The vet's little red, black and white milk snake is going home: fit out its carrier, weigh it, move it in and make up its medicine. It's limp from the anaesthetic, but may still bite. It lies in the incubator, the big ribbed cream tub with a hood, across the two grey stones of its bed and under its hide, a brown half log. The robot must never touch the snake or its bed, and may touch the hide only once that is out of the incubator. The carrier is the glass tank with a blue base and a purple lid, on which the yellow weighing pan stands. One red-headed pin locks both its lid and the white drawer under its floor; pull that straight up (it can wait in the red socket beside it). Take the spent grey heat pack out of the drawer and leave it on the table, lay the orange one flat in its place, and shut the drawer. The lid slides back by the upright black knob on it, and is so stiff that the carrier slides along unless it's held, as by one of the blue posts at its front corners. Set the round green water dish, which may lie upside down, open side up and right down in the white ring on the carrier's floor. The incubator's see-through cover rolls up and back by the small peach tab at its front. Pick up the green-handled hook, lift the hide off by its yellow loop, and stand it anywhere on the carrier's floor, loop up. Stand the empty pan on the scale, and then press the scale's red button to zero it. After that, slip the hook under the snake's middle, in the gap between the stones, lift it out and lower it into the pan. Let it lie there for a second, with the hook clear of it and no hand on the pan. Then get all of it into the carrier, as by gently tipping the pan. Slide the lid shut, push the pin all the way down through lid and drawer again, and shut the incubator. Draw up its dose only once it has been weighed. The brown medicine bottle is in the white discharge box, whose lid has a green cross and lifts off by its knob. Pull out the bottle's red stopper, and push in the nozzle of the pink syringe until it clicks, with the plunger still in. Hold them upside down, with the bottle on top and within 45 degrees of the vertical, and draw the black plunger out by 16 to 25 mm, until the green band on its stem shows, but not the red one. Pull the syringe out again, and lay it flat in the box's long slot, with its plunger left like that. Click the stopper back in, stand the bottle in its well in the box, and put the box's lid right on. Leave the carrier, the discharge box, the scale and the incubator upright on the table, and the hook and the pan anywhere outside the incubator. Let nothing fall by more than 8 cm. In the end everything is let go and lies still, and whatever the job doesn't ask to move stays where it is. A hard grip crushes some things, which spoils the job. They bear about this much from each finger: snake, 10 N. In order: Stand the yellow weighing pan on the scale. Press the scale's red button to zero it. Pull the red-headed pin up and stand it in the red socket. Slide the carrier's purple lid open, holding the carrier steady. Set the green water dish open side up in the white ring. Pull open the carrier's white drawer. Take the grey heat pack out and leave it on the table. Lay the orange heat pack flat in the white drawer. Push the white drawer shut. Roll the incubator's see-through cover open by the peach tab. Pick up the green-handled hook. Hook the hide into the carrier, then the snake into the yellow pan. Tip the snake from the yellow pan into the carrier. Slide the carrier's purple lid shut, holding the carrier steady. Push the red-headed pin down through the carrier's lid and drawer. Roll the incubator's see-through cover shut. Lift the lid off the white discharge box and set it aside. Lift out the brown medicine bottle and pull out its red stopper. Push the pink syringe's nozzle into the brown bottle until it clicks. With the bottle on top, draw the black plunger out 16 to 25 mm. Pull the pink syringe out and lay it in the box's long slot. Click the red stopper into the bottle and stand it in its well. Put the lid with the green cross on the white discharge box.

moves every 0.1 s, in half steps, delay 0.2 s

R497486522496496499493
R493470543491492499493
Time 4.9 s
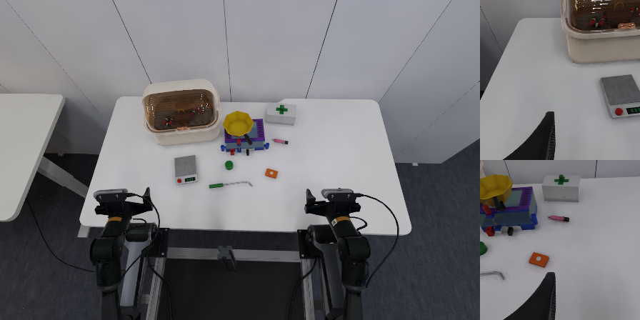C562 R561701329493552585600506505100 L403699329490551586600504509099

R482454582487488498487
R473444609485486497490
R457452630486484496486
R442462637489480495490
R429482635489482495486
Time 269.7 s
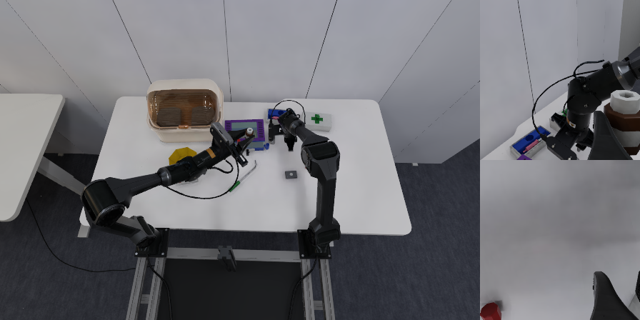C562 R553755406530594518500481598029 L502680372581505559558504419026

R545508381474500452500
R531504417481500461500
R523502441487498470500
R514500468493498481500
R509500482495498489500
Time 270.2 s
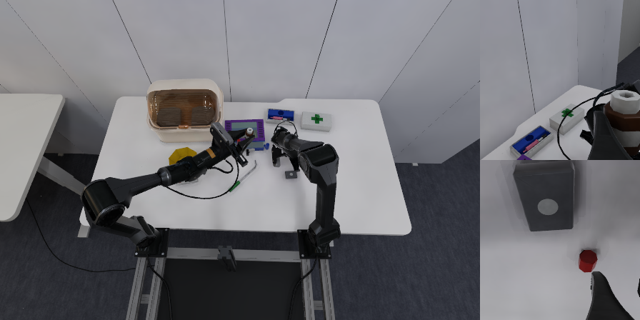C562 R561757385554584503498497600031 L502680372581505559558504419026

R507500490496498492500
R506502492497496493500
R504502493497496493500
R504502493496496495500
R503502495496496495500
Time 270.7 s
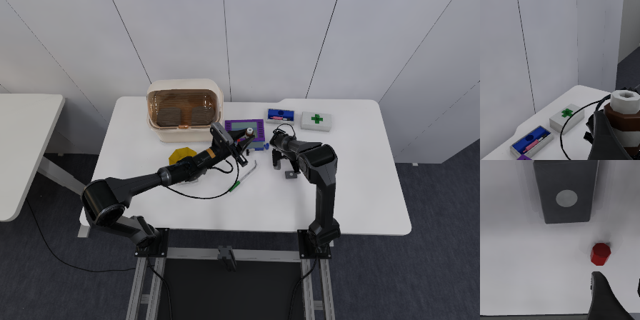C562 R562757383557582502498499600031 L502680372581505559558504419026

R503502495
R502502497
hold
hold
hold
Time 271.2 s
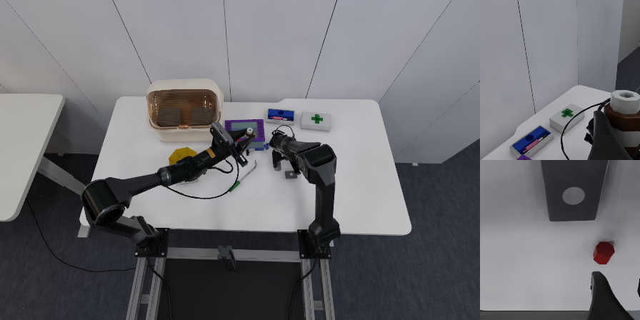C562 R562757382559581502497500600031 L502680372581505559558504419026

hold
R514520500
R531540501500502500500
R536550504
R536550507
R526538508
R521532509
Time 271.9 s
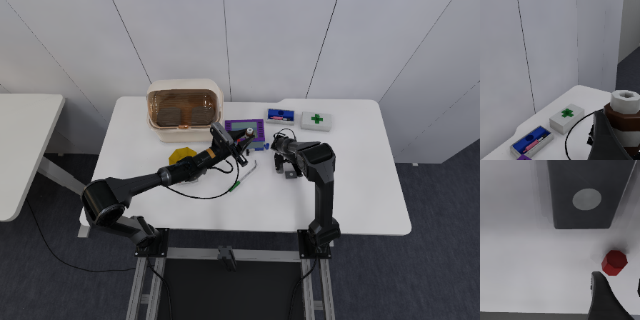C562 R567763382560580501496502600031 L502680372581505559558504419026

R512520508
R506512506
R502504504
R502504504
R502502504
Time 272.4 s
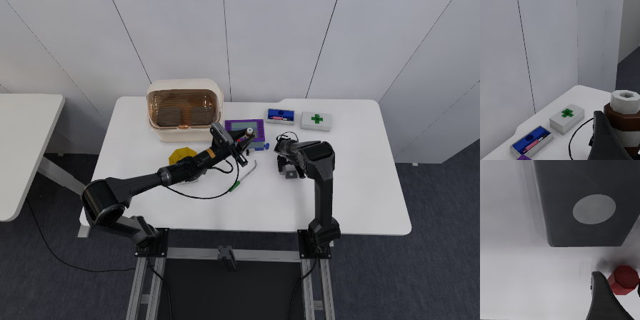C562 R569767382560580501496501600031 L502680372581505559558504419026

hold
R499500502502500501469
R499500502502500501469
R500498500500500500482
R500498500500500500484
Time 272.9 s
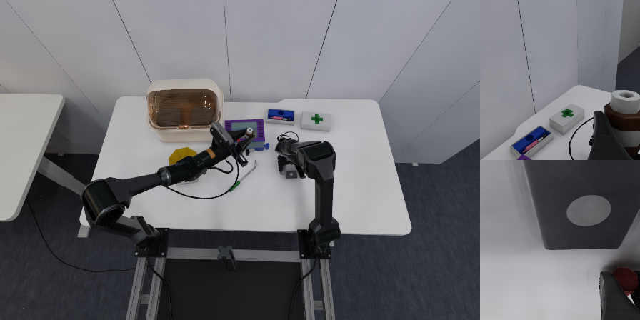C562 R570767383559581502497500600017 L502680372581505559558504419026

R500500500500500500484
R500498500500500500484
R487472501502500501490
R475446505505500503490
R456418516515504510490
R436404524525508517490
R416388540542514528490
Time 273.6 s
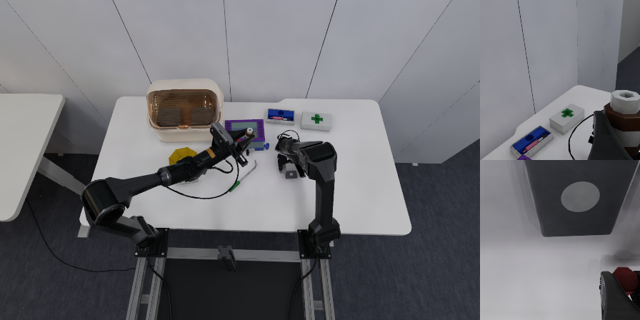C562 R568762383558582504498497600017 L502680372581505559558504419026

R404380547551520536490
R407372549555526544490
R411368547556530549490
R426364539554532553490
R433360539552532556490
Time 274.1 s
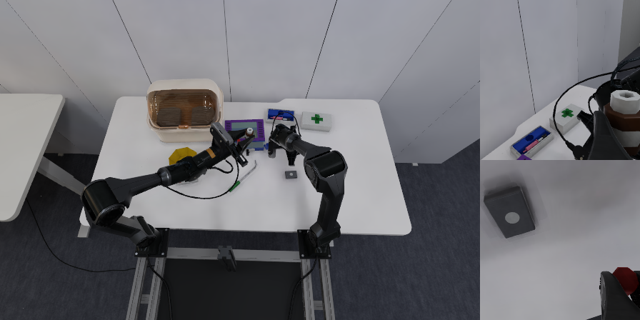C562 R552739393541588525514467593017 L502680372581505559558504419026

R446358534548534558490
R456354531547536560490
R466352523546536562490
R473350518546536562490
R479348510542536564490
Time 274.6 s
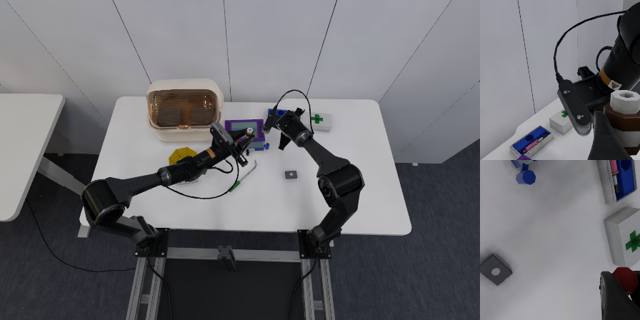C562 R543715399520587545546451575017 L502680372581505559558504419026

R481346504541534565490
R472346491538530569490
R464346481536524572490
R443358462531514573490
R423366449526506570490
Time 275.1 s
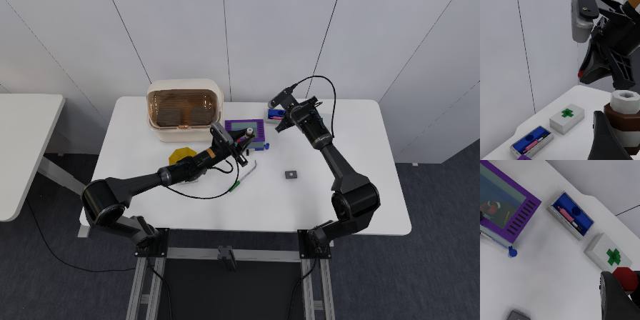C562 R538685399498575566582463545017 L502680372581505559558504419026

R397388431516492566490
R377404418511482560490
R366426409504472551490
R365440403499468545490
R386458415498470535490
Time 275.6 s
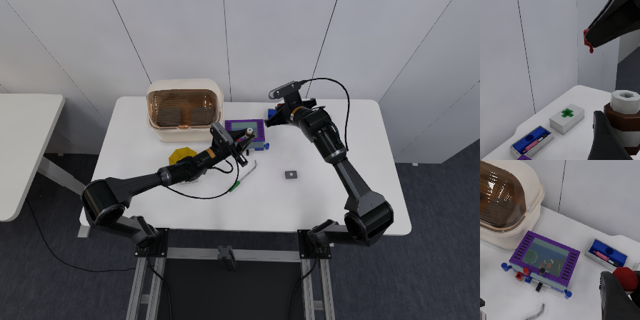C562 R523667388471563572590492543017 L502680372581505559558504419026

R404472424496472528490
R435486447498480521490
R455496463498486513490
R474504478501492510490
R483508486502496508490
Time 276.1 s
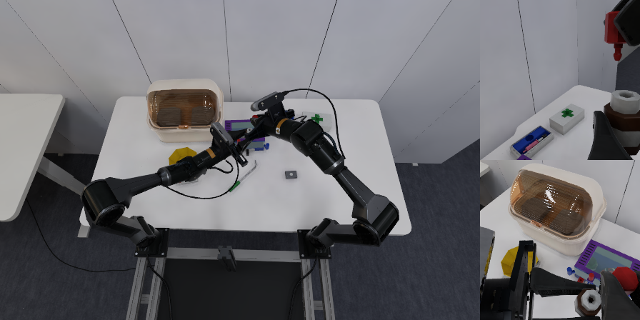C562 R503663374449558563581508558017 L502680372581505559558504419026

R489500491503498507490
R490490493503498507490
R493482496506498506490
R495480497506498506490
R496482495506498506490
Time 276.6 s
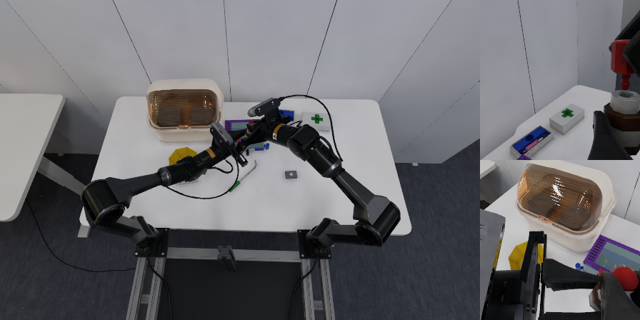C562 R501667372447559561580510559017 L502680372581505559558504419026

R496482495504498505490
R496486495
R497490498
R497492498
R498492499
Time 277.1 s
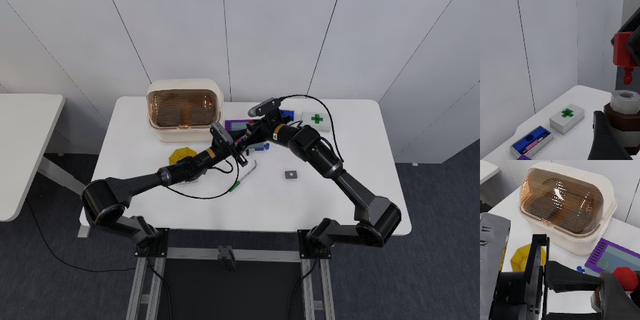C562 R501666372446557562580511559017 L502680372581505559558504419026

R500494500
R500496500
hold
hold
hold
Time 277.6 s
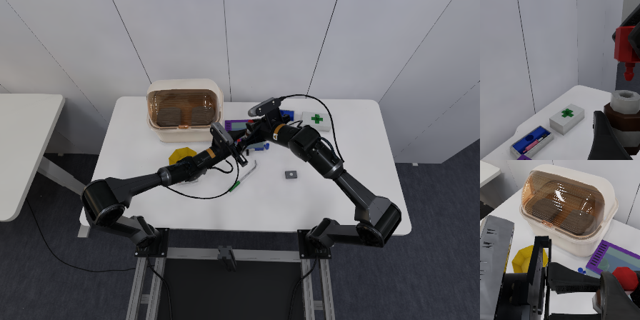C562 R501665371445556562579511560017 L502680372581505559558504419026

R502506501
R502514501
R502520501
R502526501
R502528501
R500528500
R500530500
R500534500
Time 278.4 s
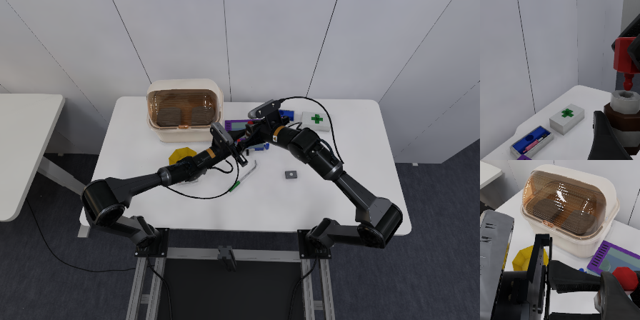C562 R500667371445555562579511560017 L502680372581505559558504419026

R499536502
R499544502
R500550500497500493490
R501554498496500492490
R499550497492500490490 L501496498
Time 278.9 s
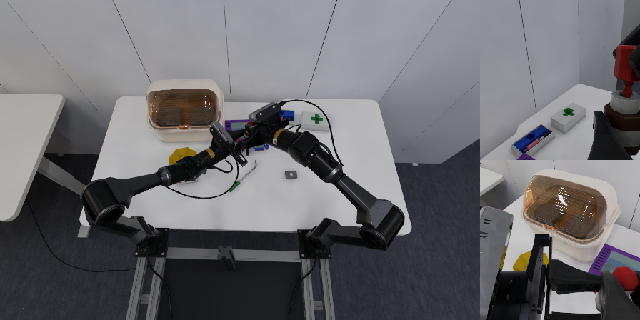C562 R500668372443552564579512560017 L502680372581505559559504419026

R499546497491500489490 L501494498
R499544497491500489490 L502492497
R499544497491500489490 L501492498
R499544497491500489490 L501494498
R499544497491500489490 L501494498
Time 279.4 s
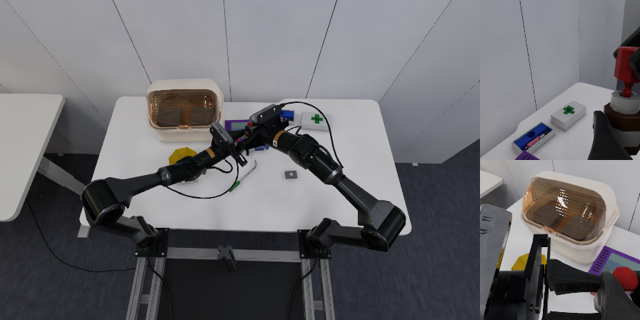C562 R500669372443550565579512560017 L502681372580506559559504419026

R499534497491500489490 L501494498
R499512497493500493490
R501502498495500497490
R502496501
R502492501
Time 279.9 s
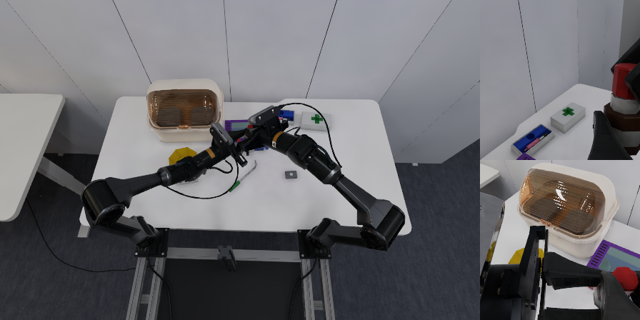C562 R500672371445554564580510560017 L502680372581505559559504419026

R503488502
R502488501
R502490501
R501492503
R501494503
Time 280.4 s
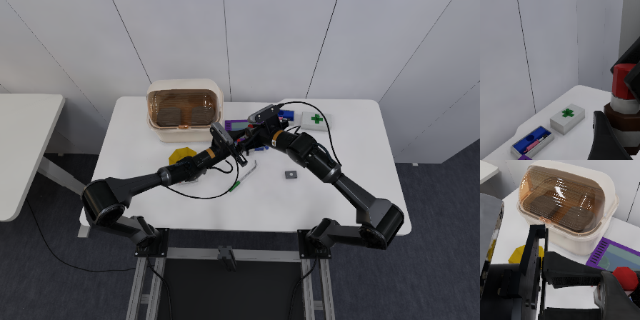C562 R500671371446555563580510559017 L502680372581505559558504419026

R501494503
R502494501
R502494501
R502496501
L499504502
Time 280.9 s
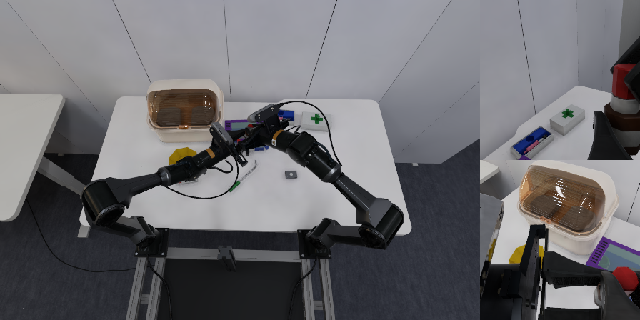C562 R500671371446556563580511560017 L502679372581504559558504419026

L499504502
L499504502
L500504500
L500504500
L500504500500498500521
L500504500500498500521
L500504500500500500517
R499496502 L502506497
R499496502 L502506497
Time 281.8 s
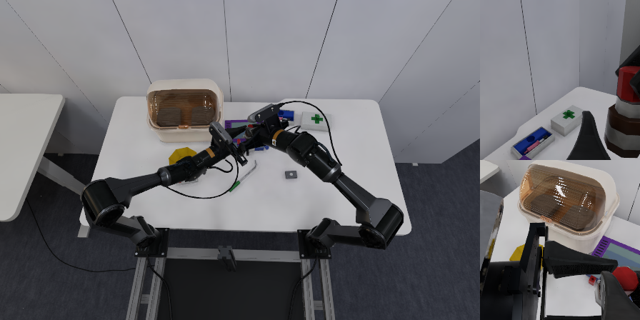C562 R500671371446556562580511560017 L502679372580504560560503420044

R501496503 L502506497
R501496503 L501506498
R499496502 L479504484
R499496502 L456504468
L434508466497496505500
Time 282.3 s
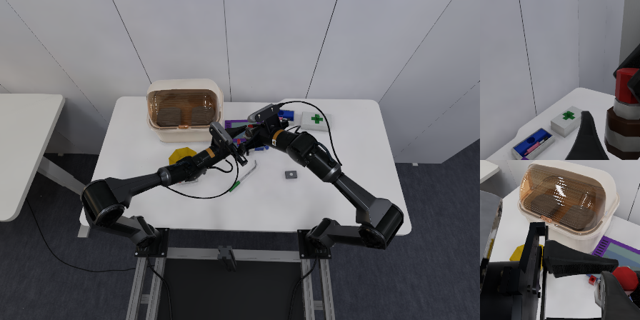C562 R500671371446556562580511560017 L502679372581503559559504419045

L426512470496494507500
R509514523501500498490 L416528490488486514500
R520532542 L407542506482480519500
R534560571501500496490 L386564516474472528500
R542582588 L369578521469466532500
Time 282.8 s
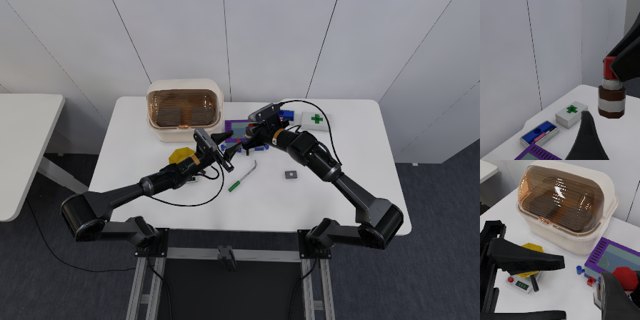C562 R501671373446555563580510559017 L489678366578505562562504421045

R548594601502498494490 L356592517461460537500
R551596608502498494490 L352598512458458537500
R554596610503498495490 L348602505453456534500
R554596610502498497490 L346602501451456530500
R554596610502498497490 L343596494450452524500
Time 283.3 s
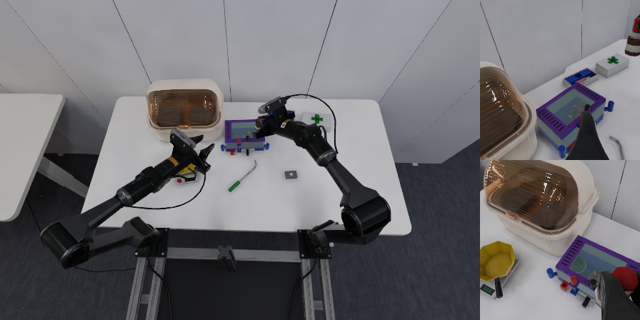C562 R512690395448557563580507559017 L459691370554535576580504441045

R554594610502498497490 L344592485450452522500
R554588610502496497490 L344584475450448514500
R553584612505496496490 L341578471451444513500
R551582611 L350570462452444507500
R547584606501496498490 L357562458455442503500
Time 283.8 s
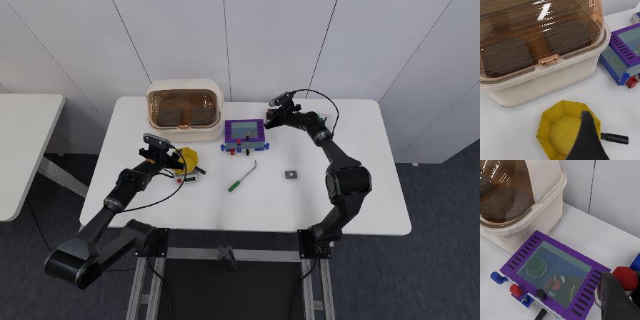C562 R524711419450558564580504559017 L426706369519564575596502473045

R547584606501494498490 L386546458462452499500
R546584605501494498490 L412532463471460497500
R545582602503494499490 L444522472478474497500
R544578599 L467516481483484496500
R537566582502494501490 L484512487489492498500
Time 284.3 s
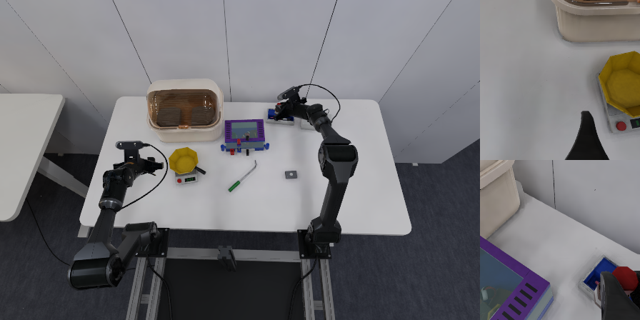C562 R535728441452559565580500559017 L404713363496578563600501505045

R528554567 L494510491492498497500
R515544539 L500510493492500497500
R507538522 L502510494494500498500
R497532505 L503510492494500498500
R494528498 L502510494494500498500
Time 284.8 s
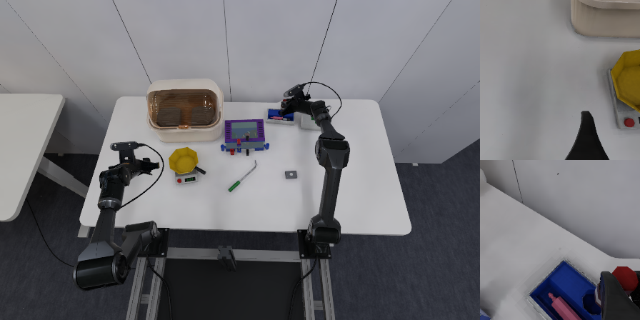C562 R544743457453558566580498559017 L401713362494579561600501509045

R492514494 L502508494494500498500
R493502496 L501506496
R493494496
R493492496
R493492496
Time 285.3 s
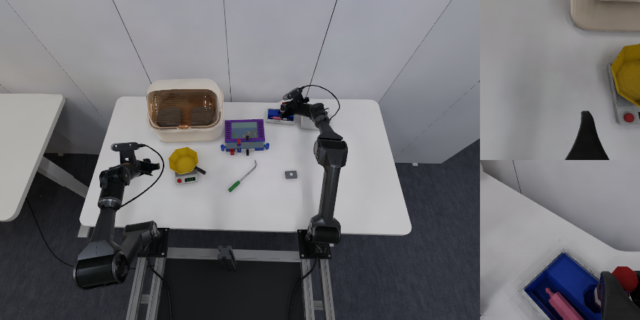C562 R544748458452559565580498560017 L401715361494581558600500509045

R493492496
R493492496
R495494497
R497494498
R498494499
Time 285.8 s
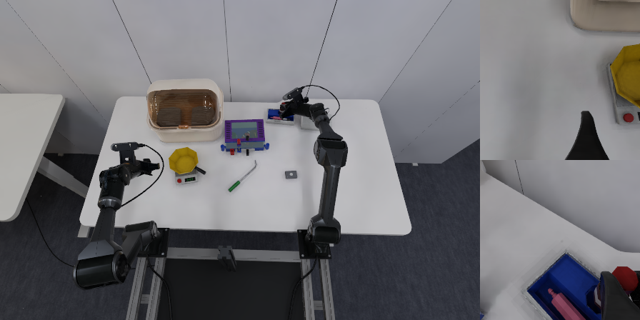C562 R543748457451559564579499561017 L401714361495581559600500509045

R500496500
R500496500
R500496500
R500496500
hold
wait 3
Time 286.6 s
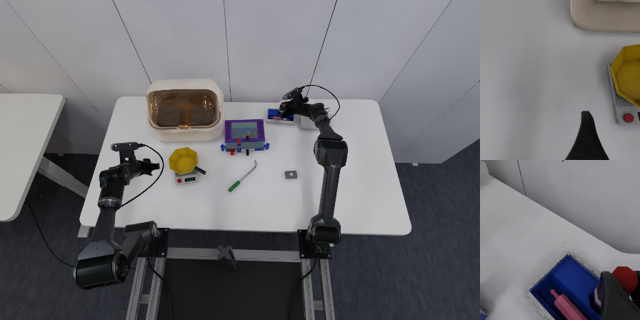C562 R543748457450559564579500561017 L401714361495581559600500509045

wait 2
R500506500
R498512499
R498516499
R498520499499498497490
R500522500
R502524501
R503528499
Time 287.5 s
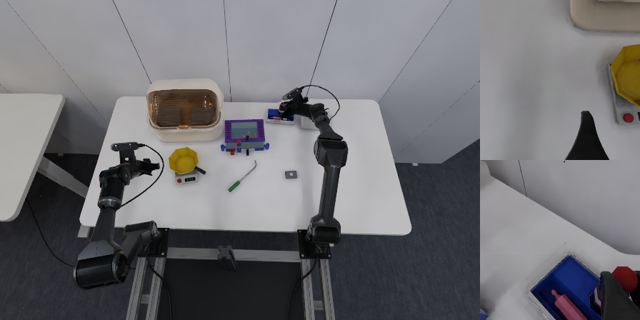C562 R543748457450558564578499562017 L401714361495581559600500509045

R503530499
R502536501
R502542501
R503546499
R504544501
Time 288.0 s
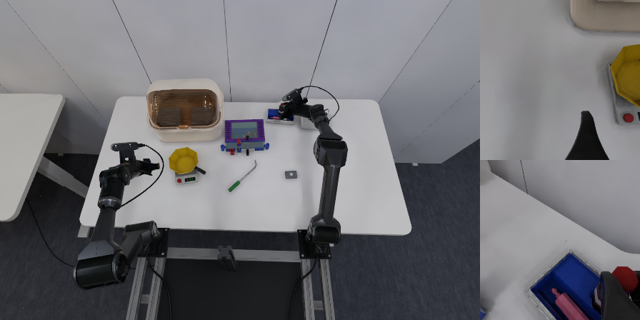C562 R542750457449558564578499563017 L401714361495581559600500509045

R504534501
R504526501
R504520501
R504520501
R504520501
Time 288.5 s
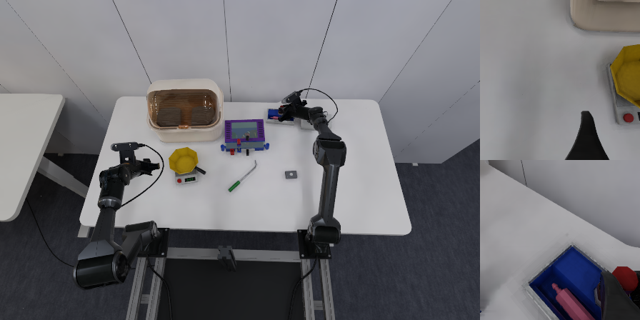C562 R542753457449558564578499563017 L401714361495581559600500509045

R503516499
R502510501
R502504501
hold
hold
